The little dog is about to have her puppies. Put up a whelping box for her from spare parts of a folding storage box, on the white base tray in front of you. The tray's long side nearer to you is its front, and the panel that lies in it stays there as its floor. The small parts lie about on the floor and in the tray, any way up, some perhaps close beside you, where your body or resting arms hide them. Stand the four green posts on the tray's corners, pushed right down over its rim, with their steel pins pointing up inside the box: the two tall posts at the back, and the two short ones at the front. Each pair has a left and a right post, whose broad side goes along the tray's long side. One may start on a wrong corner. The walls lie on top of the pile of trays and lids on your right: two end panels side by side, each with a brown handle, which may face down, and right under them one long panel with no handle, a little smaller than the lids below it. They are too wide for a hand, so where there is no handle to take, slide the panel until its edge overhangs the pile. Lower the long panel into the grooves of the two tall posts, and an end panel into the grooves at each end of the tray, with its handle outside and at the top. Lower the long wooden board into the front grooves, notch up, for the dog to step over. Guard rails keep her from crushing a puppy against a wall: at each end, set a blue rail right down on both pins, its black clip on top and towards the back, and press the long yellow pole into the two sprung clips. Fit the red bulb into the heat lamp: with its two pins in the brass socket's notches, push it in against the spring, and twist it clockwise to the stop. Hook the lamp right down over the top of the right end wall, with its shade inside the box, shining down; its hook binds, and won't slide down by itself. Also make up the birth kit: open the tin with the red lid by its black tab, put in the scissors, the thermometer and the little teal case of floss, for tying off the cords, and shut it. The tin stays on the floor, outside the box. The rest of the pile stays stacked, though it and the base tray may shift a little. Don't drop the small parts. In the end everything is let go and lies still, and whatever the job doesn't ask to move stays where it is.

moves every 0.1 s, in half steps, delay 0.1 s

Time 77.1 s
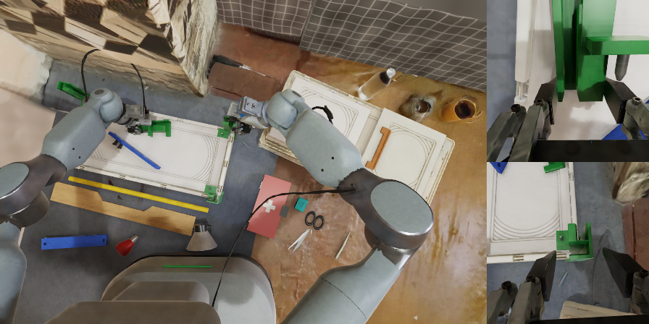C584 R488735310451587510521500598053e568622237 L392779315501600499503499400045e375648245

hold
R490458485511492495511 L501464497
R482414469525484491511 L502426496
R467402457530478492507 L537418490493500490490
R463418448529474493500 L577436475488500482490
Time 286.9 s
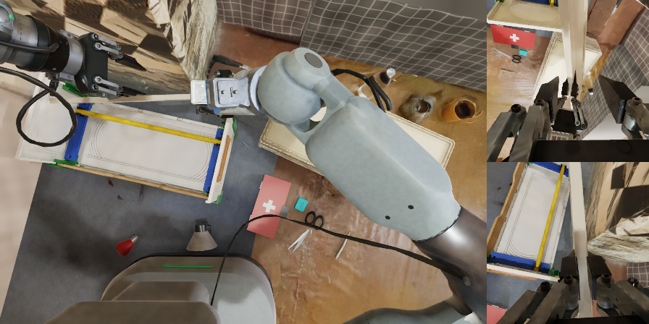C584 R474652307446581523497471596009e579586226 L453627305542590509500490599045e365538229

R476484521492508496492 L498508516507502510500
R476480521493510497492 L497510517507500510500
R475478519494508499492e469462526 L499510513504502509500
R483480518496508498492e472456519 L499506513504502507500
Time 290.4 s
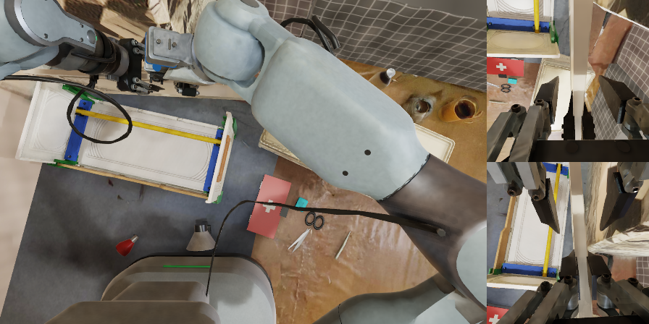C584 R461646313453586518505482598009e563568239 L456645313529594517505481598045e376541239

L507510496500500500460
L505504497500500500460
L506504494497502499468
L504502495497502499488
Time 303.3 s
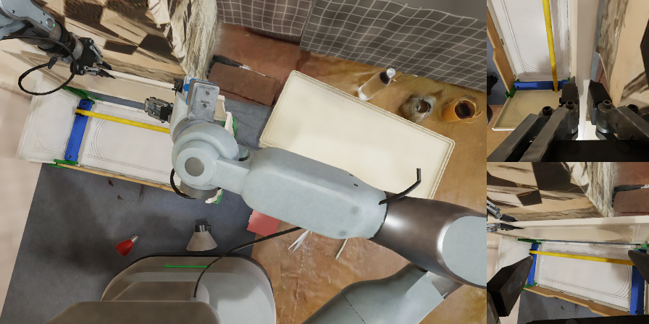C584 R458657305463578550589545496101e572594237 L410681329521598496521499598009e372568254

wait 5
L500502500
L500504500
L498506501
L497508499
L497508499499498498492
L496508501
L494514502
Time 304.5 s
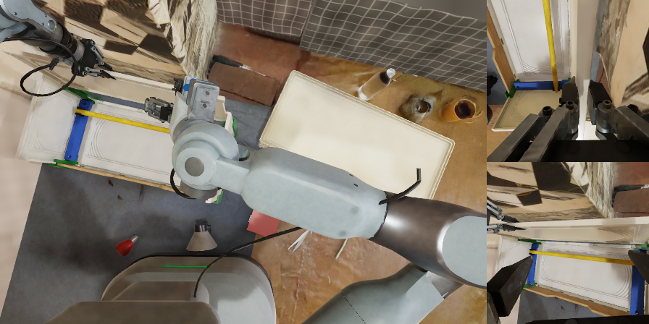C584 R458657305463578550589545496101e572594237 L410683329522598496521500598009e372569255

L494516502501500497492
L494528502
L494536502
L496548501
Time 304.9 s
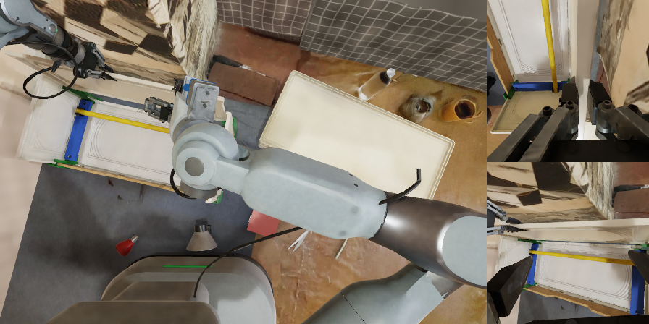C584 R458657305463578550589545496101e572594237 L410687329523597496521499598009e371571255

L496552501e498540511
L496554501e498542511
L498552501
L498554501
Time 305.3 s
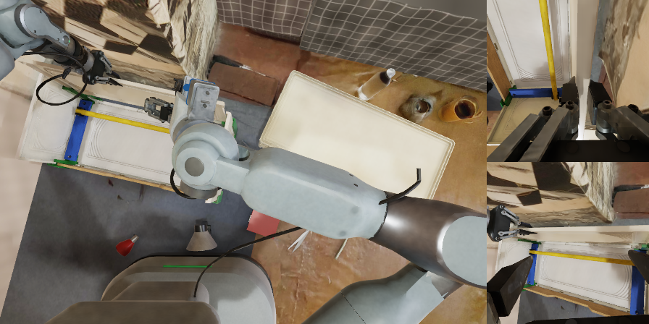C584 R458657305463578550589545496101e572594237 L409697329523597496521499598009e371578257

L500554500
L498554501
L496554501
L496554501
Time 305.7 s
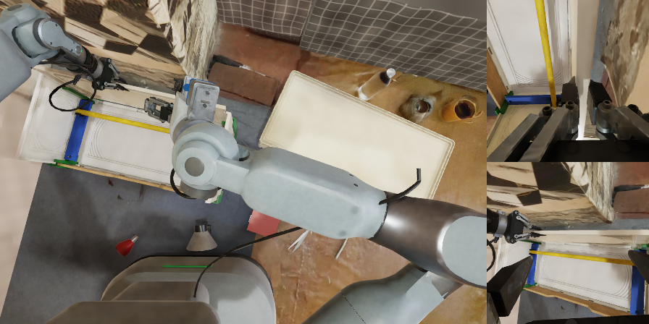C584 R458657305463578550589545496101e572594237 L409708329523597496521499598009e372584259

L497548499
L498534501
L497528502
L497526502
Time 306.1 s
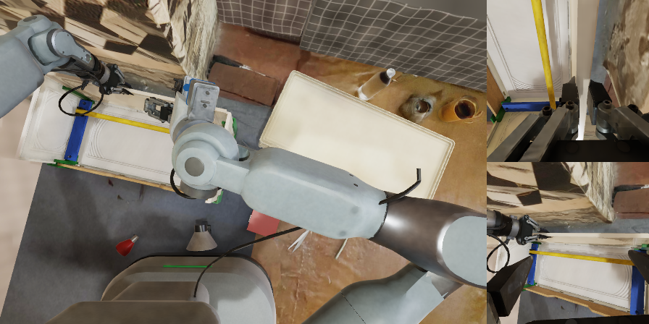C584 R458657305463578550589545496101e572594237 L409716329523597496521499598009e373590260

L497524499
L497520499e496524501
L497512499e493520500
L498510501
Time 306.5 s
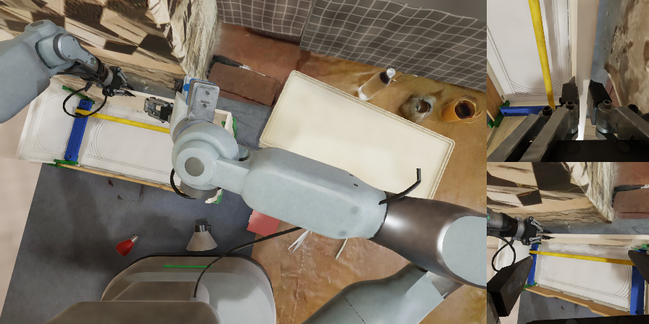C584 R458657305463578550589545496101e572594237 L409720329523597496521499598009e374594261

L498512501
L498516501
L498516501
L497512499
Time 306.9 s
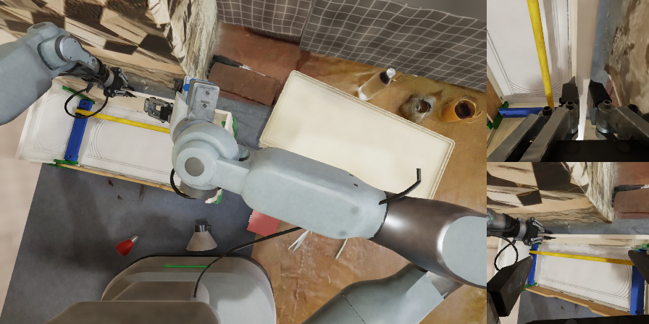C584 R458657305463578550589545496101e572594237 L409722329523597496521499598009e373596261

L499508498
L499508498
L499508498
L499508498
L499508498
L499508498
L499508498
L499508498
L499508498
L499508498
L499506498
L499508498
L499508498499500498525
L499506498499500498525
L498506497498500501520
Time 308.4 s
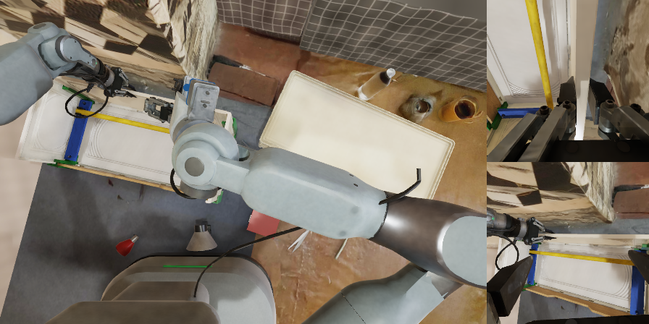C584 R458657305463578550589545496101e572594237 L409723329524597496521499598020e373597261

L500500500500500500506
hold
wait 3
L491470501
L485442503
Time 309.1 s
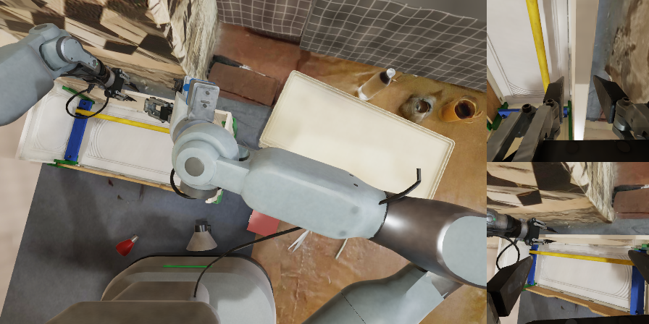C584 R458657305463578550589545496101e572594237 L409722329524597495521500598033e373596261

L481426508
L484428506
L491458501
L498488501
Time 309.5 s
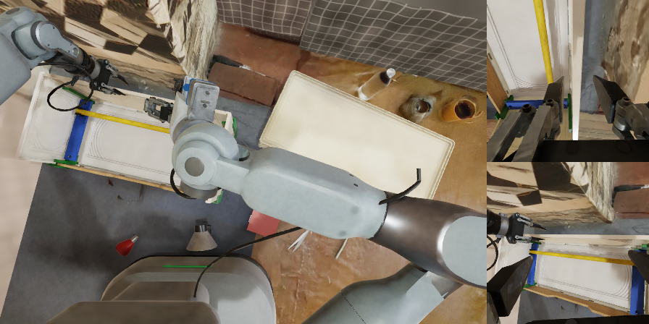C584 R458657305463578550589545496101e572594237 L405709330524597496521499598033e370589259

L501504494
L501504497
hold
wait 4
L508498483495490489528
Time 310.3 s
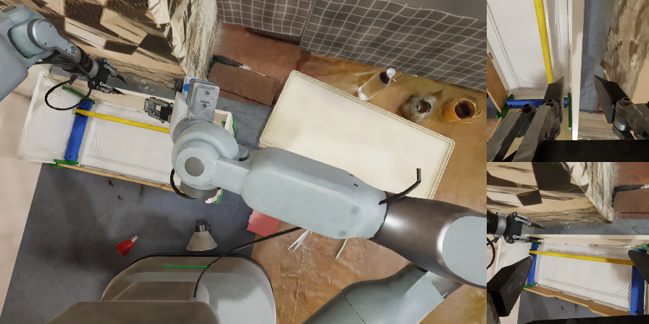C584 R458657305463578550589545496101e572594237 L405709330524597496521499598033e368588258

L514496467492480477528
L510496457489476473519
L517496453488476472505
L522496454488476472500
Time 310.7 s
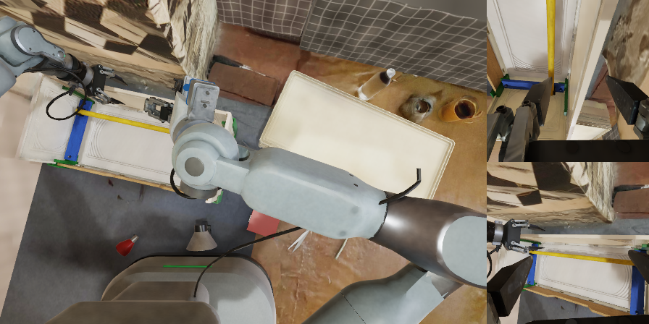C584 R458657305463578550589545496101e572594237 L407707324539592495506503600060e360588254

L518498454488476475500
L519498456489474476500
L519498456489474476500
L518500452484474477500
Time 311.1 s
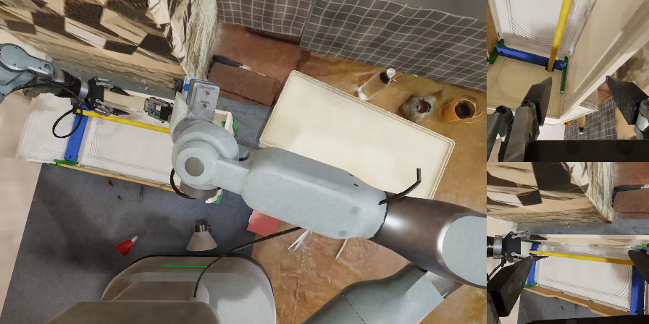C584 R458657305463578550589545496101e572594237 L411707316557582498488511599060e349591248

L519500453484474477500
L519502453484472480500
L519504453483472482500
L521502452483474482500
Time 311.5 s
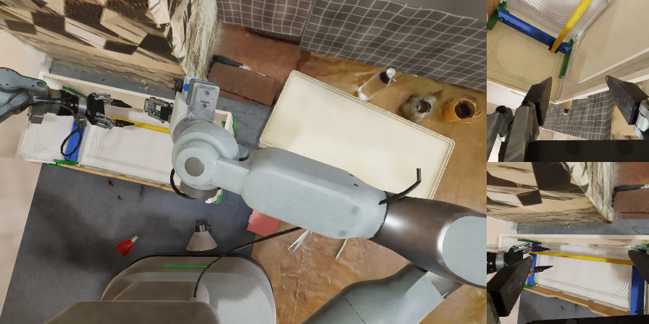C584 R458657305463578550589545496101e572594237 L414707307569573502470525592060e340594240

L519502453483472482500
L518506454482472483500
L521506452480472484500
L519506453481472486500
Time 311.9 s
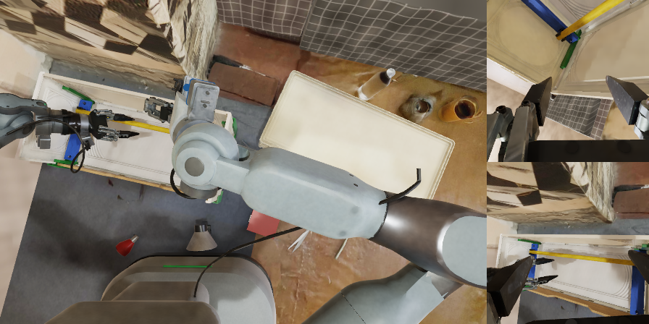C584 R458657305463578550589545496101e572594237 L417708299576565509455541580060e333597232

L519506453479474487500
L519508453477474487500
L520508455478472488500e475520459
L518512452476472489500e475520459
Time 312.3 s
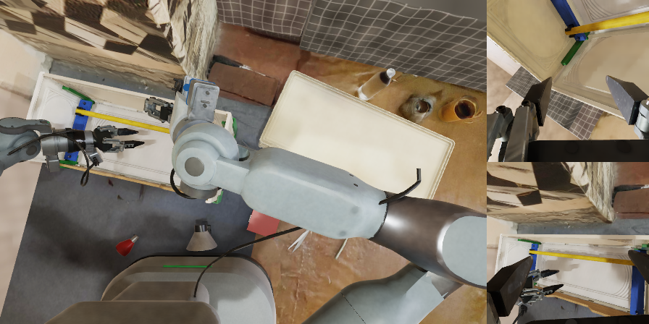C584 R458657305463578550589545496101e572594237 L420710291578560516444556561060e327599225

L521508452476474489500
L519510453476474489500
L520512455476474489500
L519516453474476491500
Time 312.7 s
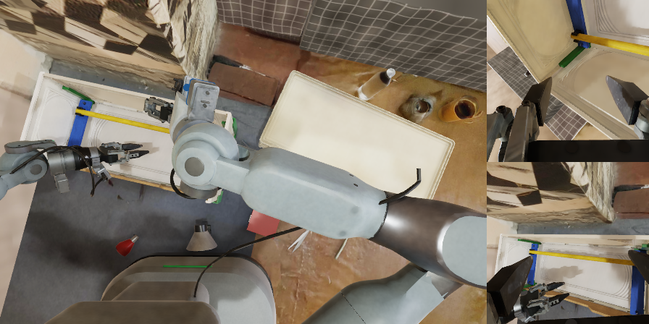C584 R458657305463578550589545496101e572594237 L422713283578558523438569537060e323602218

L518514454474476493500
L517516453472476494500
L520516451473476492500
L519520453473476492500
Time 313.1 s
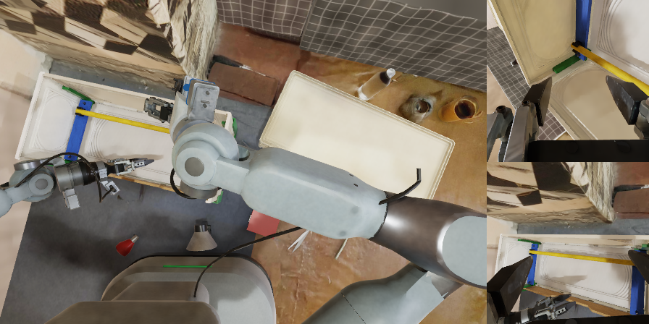C584 R458657305463578550589545496101e572594237 L425716274577559526437577511060e322604214

L517522453471478493500
L517522453469478494500
L515524454469478494500
L517524453471480493500
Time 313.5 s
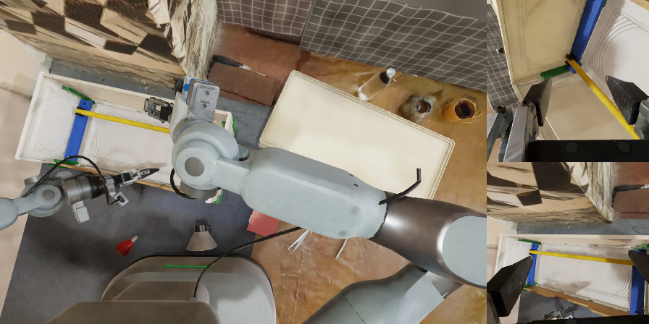C584 R458657305463578550589545496101e572594237 L428721266575561526442579482060e321607212

L516526456469480494500e499522491
L518528454469480494500e501524494
L519526456471480493500
L517530453468480492500
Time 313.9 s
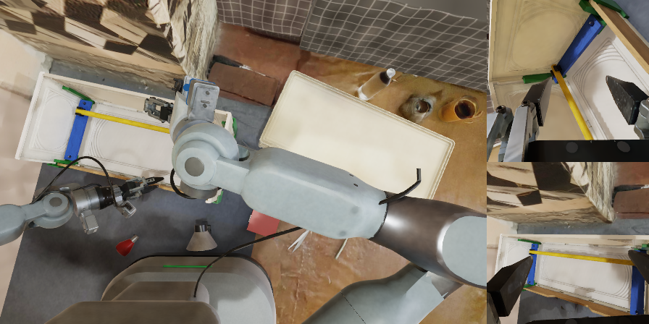C584 R458657305463578550589545496101e572594237 L431727257574563524450575456060e322611212

L517530453468482492500
L516534456468482492500
L516536456468482492500
L513538455468484492500
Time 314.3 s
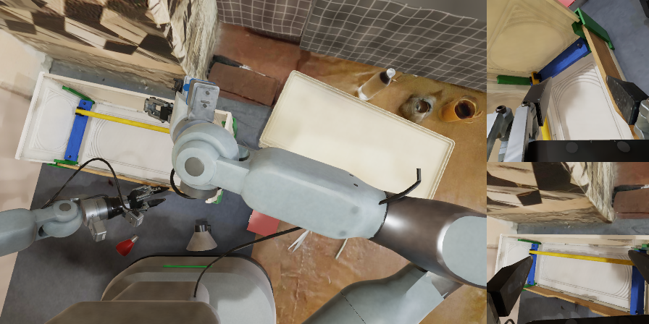C584 R458657305463578550589545496101e572594237 L435734247574564519463564433060e323615214

L514540457468484492500
L513542458468484492500
L513544455469484490500
L512548456469482490500e513544498
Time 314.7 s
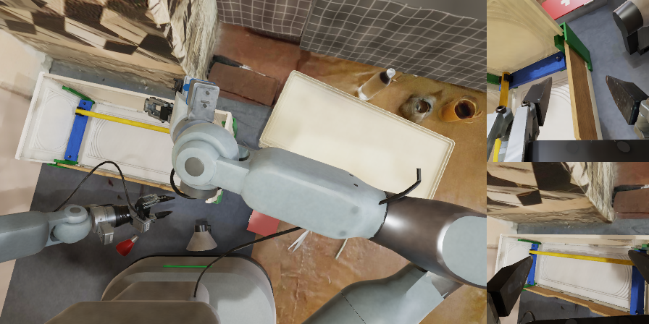C584 R458657305463578550589545496101e572594237 L438742237577562513476548415060e326622216

L510550454467484491500e514546496
L512550453469484490500
L512554456471484488500
L510554457472486490500
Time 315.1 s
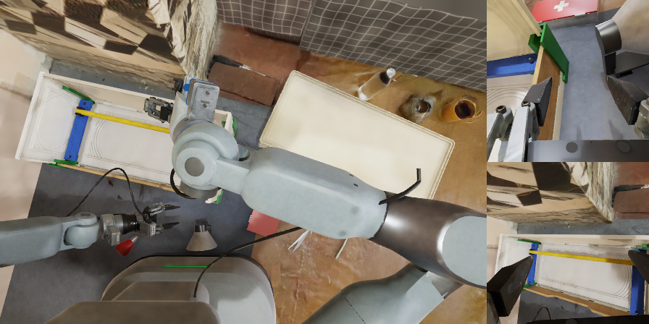C584 R458657305463578550589545496101e572594237 L442751227581558508490527404060e330631216

L505548465477488491500
L504538473483490492500
L498526487492494498500
L501520490492496498500
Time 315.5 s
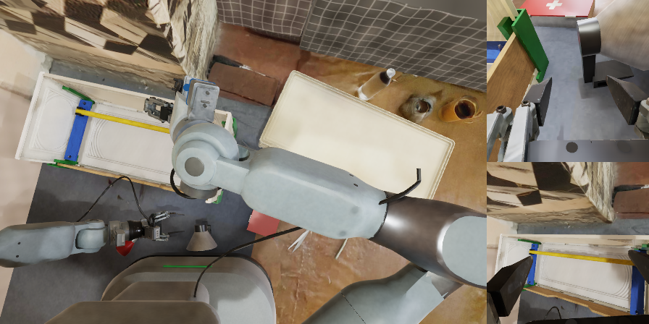C584 R458657305463578550589545496101e572594237 L444759219584553506499512401060e334640216

L505518489491494497500
L503520486492496496500
L501516490493496497500
L499516496494496499500e502516484
